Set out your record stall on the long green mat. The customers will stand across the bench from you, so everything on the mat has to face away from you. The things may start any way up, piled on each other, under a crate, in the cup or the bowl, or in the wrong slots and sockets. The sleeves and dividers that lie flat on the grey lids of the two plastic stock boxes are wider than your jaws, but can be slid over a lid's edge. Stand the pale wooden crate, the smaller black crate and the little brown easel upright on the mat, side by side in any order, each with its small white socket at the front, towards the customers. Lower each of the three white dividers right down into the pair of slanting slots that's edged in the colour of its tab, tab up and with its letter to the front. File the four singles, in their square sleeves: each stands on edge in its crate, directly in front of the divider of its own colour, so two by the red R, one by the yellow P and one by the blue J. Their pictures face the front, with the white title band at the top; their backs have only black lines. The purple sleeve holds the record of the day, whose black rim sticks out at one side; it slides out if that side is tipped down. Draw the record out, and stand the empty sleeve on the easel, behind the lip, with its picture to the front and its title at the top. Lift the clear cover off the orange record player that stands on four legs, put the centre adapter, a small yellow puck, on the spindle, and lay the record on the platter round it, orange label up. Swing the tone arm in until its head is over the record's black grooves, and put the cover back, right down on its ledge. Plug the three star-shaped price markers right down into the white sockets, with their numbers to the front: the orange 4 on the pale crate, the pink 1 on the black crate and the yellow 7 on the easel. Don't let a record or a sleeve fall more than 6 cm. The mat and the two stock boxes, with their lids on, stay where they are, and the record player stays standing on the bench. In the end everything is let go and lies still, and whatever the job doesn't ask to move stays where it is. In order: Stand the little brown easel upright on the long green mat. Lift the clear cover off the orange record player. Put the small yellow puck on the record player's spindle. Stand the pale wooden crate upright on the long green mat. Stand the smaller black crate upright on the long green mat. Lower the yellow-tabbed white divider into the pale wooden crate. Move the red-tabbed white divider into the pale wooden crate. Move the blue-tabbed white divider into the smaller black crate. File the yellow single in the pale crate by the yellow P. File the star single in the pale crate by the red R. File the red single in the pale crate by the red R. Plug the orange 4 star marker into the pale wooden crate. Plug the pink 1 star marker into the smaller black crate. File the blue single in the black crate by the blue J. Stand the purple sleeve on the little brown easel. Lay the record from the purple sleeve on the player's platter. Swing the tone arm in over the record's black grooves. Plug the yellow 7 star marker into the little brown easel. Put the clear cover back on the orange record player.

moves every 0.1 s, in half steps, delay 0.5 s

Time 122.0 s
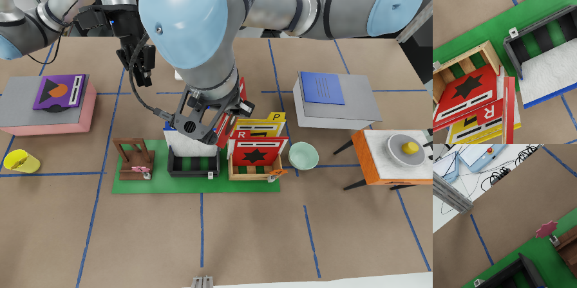C565 R449616340514582445425545549029 L513602316522594525418503557006

R465648384565574471500 L582606540479596529495
R473632401557564475500 L560606543481582525495
R480606423547552480500 L538594536487558517495
R485586437537542484500 L523582525491540512495
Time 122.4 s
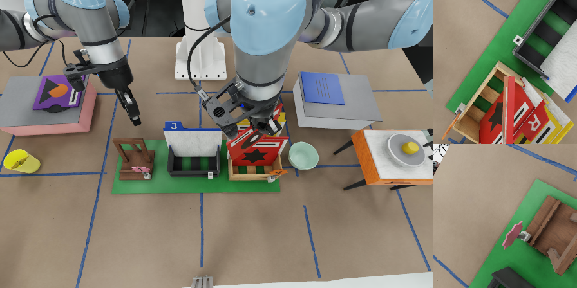C565 R442635322511595470455532583029 L529611312515599507452501588006

R490558457525528489500 L513558517496522506495
R495534474516518493500 L506536508498512504495
R497518486508510494500 L504520504498506502495
R500506492504504496500 L500508502
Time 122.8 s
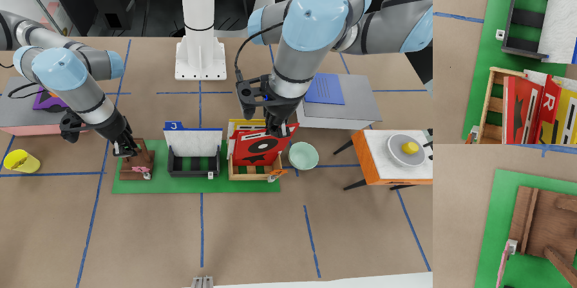C565 R438653308516598492485511598029 L539624316504600494488506599006

R500502496
hold
hold
hold
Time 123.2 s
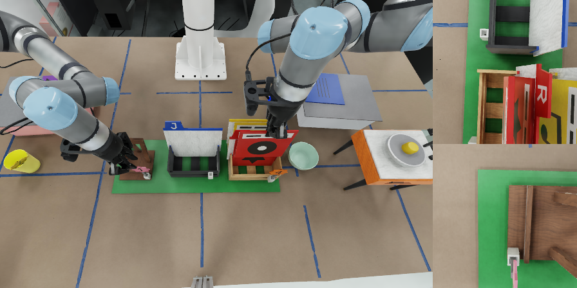C565 R437660303520598500497501600029 L541630318500600492497508600006

hold
hold
hold
R504514500 L502512500
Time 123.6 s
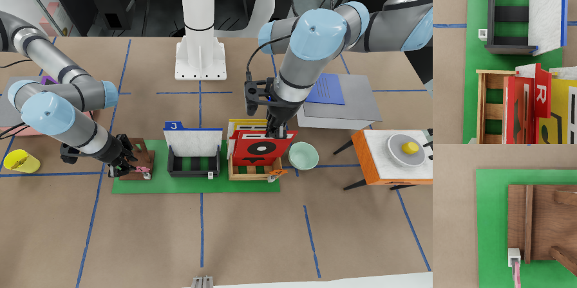C565 R436660303521598500497500600029 L540631318500600492498508600006

R508532500 L504524500500500502495
R510550500 L504532500
R514566503 L504538498
R514566503 L504534498
R512560503 L502530498
R510544502 L502526498
R506530502 L502524498
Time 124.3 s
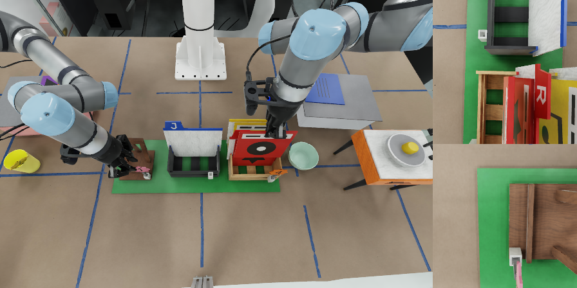C565 R437662303521598500497500600029 L540632318499600491498509600006

R504518502 L502518498
R504512502 L502512498
R502506502500502502472 L502508498
R502500502500502502472 L502506498
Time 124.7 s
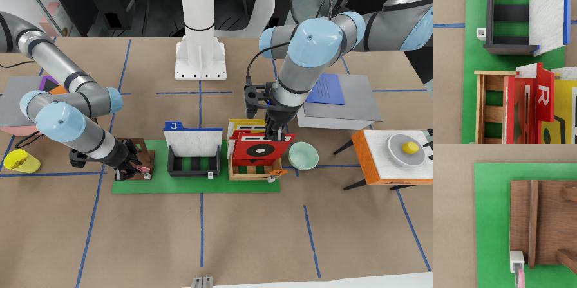C565 R438669303521598500497500600029 L541636318499600491498509600006

R500498502500500500472 L502504500
hold
R500494500500500500485
R500494500
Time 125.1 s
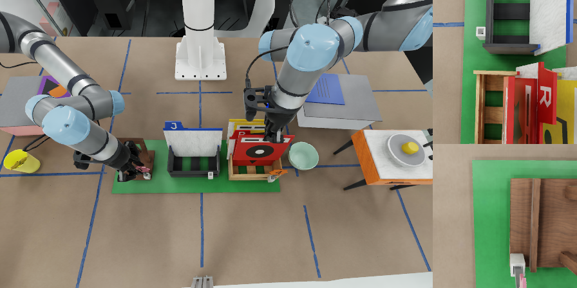C565 R439671303521598500497500600029 L541637318499600491498509600006

R500496500
hold
hold
hold
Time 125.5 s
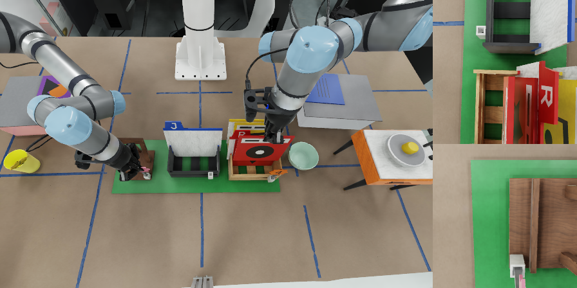C565 R439672303521598500498500600004 L541638318499600492498508600006

hold
L498518498
L498538498
L498562496
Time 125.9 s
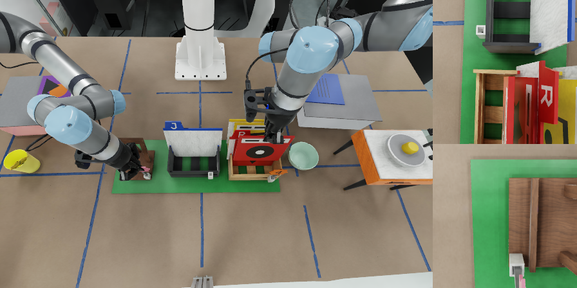C565 R439671303521598500498500600004 L541638318499600492498508600006

L500582496
L500590496
L500596496
L500584496
L500572496
L500554496
L500540498
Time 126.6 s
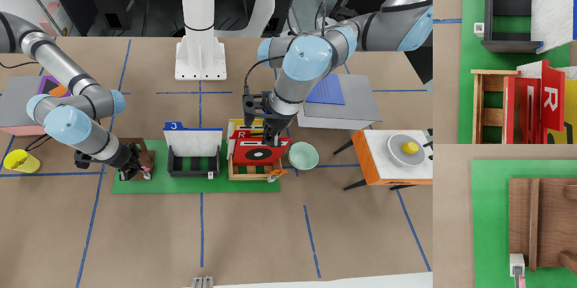C565 R439671303521598500498500600004 L541645318499600491498508600006

L500526498
L502516498
L502510498
L502506498
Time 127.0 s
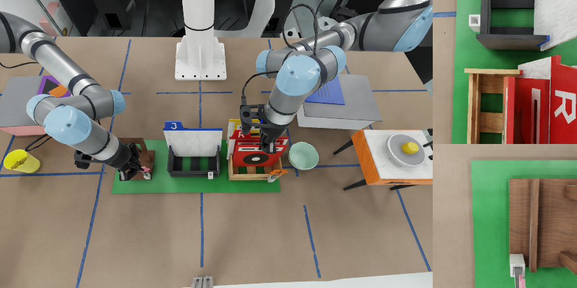C565 R439671303521598500498500600004 L541655317499600491498508600006

hold
hold
hold
hold
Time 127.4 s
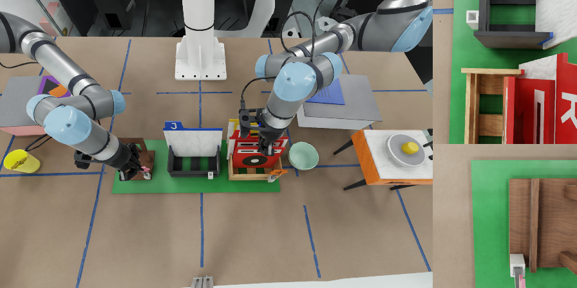C565 R439671303521598500498500600004 L541658317499600491498508600006

hold
R500488502 L498498502500500502514
R500476502 L498496502500500502509
R500466502 L500474504500500502509
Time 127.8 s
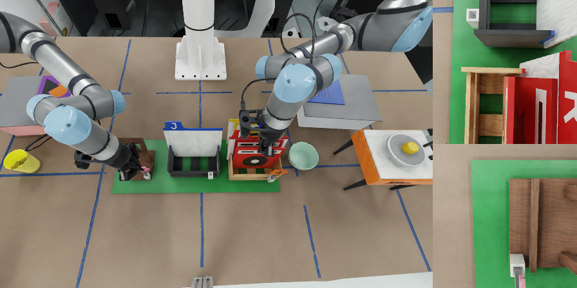C565 R439671303521598500498500600004 L541658317499600492498508600006

R498458500 L500452506500500502509
R498444500 L509428512502496500533
R498434500 L519410519502492500533
R518416499 L550410544502478502534
R536404500 L577414568504466504533
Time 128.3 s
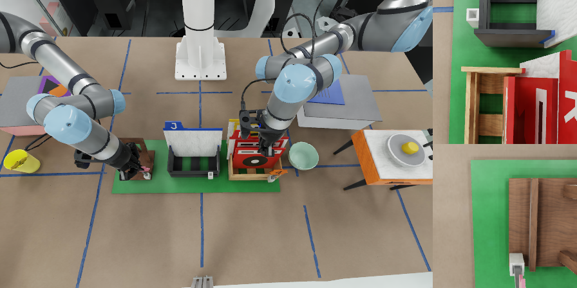C565 R439670303521598500498500600004 L541658317499600492498508600015

R574390500 L612426595506452504520
R606378499 L635434615506440506505
R640380499 L650444627508434506500
R664384500 L658450636508430506500
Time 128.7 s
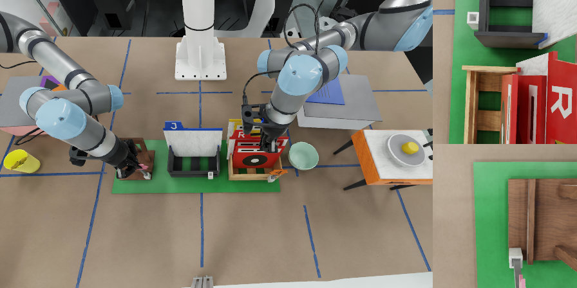C565 R439663303521598500498500600004 L542650319499600492496508600028

R686410499 L664460640508430506500
R700436502 L665468642508428506500
R706476502 L667480644508428508500
R708508502 L667490644508428508500
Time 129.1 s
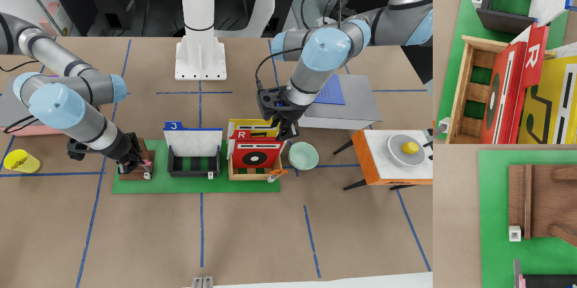C565 R449650303521598500498500600004 L556642331498600494475505597048

R686536503 L665502644508428508500
R666554504 L665512644508428508500
R630556504 L663524642508428506500
R600550503 L661532642508428506500
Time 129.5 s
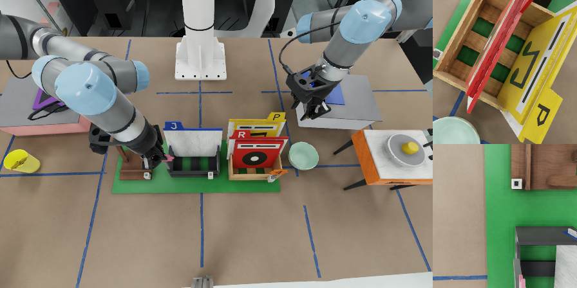C565 R471640302521598500498500600004 L575638347497600497448501585048

R566536503 L660544640508428506500
R540524502 L660552640508428506500
R522514503 L656562636508430508500
R512508503 L652568631508430508500
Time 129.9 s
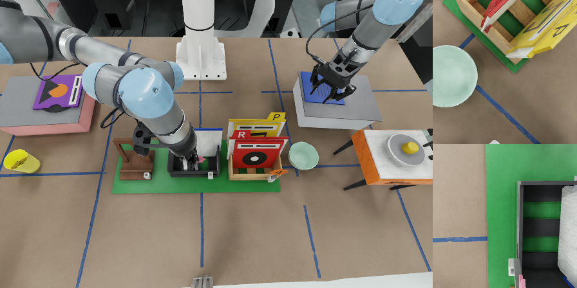C565 R492644302521598500498500600004 L596639364494600499425496566048

R506504502 L635568617508438506500
R504502502 L617564604506446506500
L594552583506456504500
L575544566504466504500
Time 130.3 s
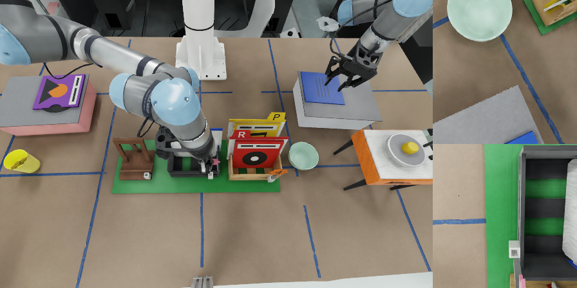C565 R500648302521598500498500600004 L615645381492600500409492541048

L550530544504476502500
L531518527502486502500
L517510515502492500500
L508504508
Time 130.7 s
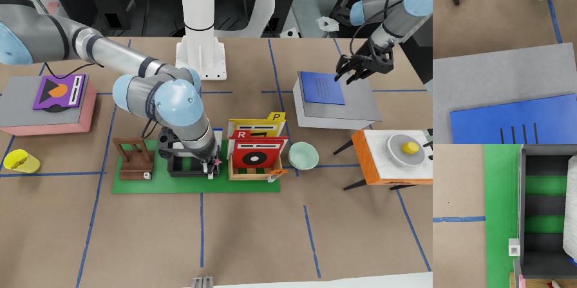C565 R501648303521598500498500600004 L630653394489599500402489516048

L504502504
hold
hold
hold
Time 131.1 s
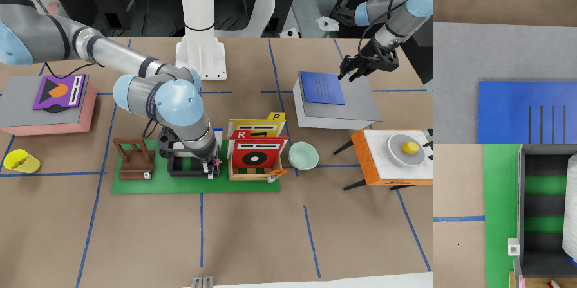C565 R501649303521598500498500600004 L636656399488599500401488507048

hold
R496514498 L502518500
R496526498 L502538500
R496536498 L504558500
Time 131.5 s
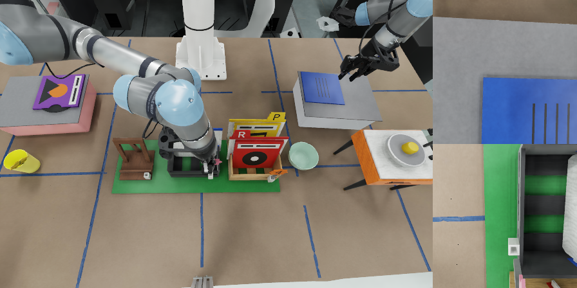C565 R501648303521598500498500600004 L637657400488599501401488506048

R494546498500502502497 L504572498
R496544498 L502570498
R496538500 L502562498
R496532500 L500550498
R496526500 L498542498
R496522500 L498528498
R496520500 L496518498
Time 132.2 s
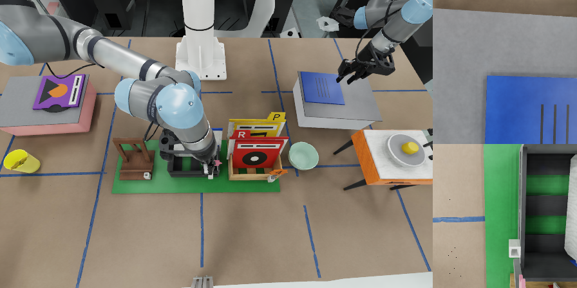C565 R501652302521598500498500600004 L638664400488599501401488506048

R498518500 L488510497
R498518500 L480504499
R498514500 L462502498
R498512500 L446500499
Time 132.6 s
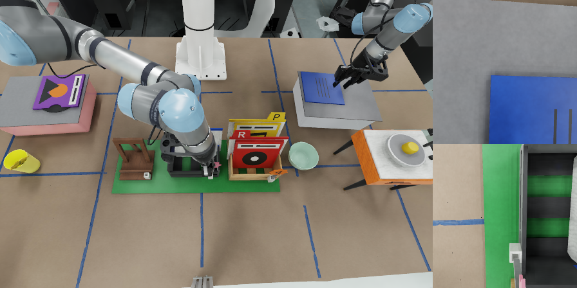C565 R501655302520598500498501600004 L638670400488599501401488506048

R498508500 L432498501
R498506500 L424498500
R498506500 L424498500
R498506500 L428498501
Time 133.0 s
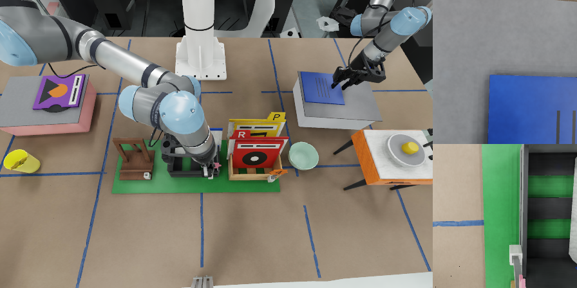C565 R501656302520598500498501600004 L637671401488599501401488506048

R498506500 L444498499
R498504500 L462496500
L476496499
L486496497
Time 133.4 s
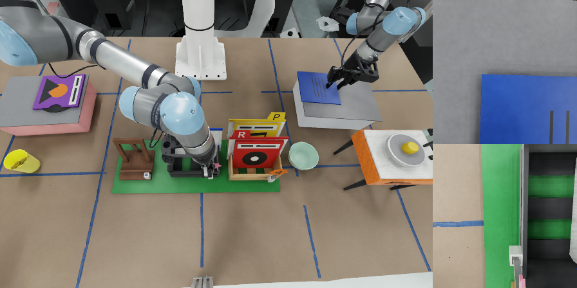C565 R501657302520598500498501600004 L629671401488599501401488506048

L490498498
L492498498
L494498498
L496498498
